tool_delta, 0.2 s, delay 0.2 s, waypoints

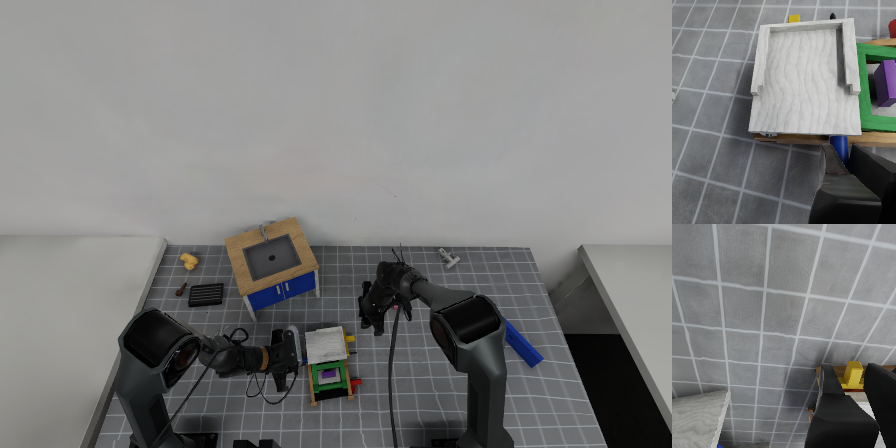R 77 895 393, -26 96 -6, 15 -2 -99, 26. L -91 924 296, 58 78 22, 15 16 -98, 13. Camera 965, 0 78 63, 100 0 0

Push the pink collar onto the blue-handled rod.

R578460474500501494502 L501500500500501499487
